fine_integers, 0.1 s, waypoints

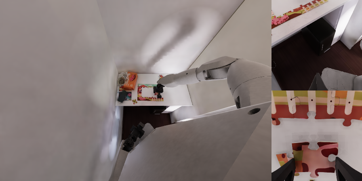R 368 -448 50, -2 -1 -100, 63 77 -2, 51. L 201 -66 181, 20 -75 -63, -97 -25 -1, 0. Base. Head -38 65. Camera 183 7 983, 34 -27 -90, -62 -79 0
36762,-44837,4972,-10514,-29482,199,5147,20054,-6634,18143,19252,-14981,9275,0,0,0,0,-6680,11319

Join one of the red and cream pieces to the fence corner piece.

34916,-47202,5472,-10796,-29591,155,4637,20017,-6734,18174,19286,-15007,9241,0,1,0,-5,-6679,11269
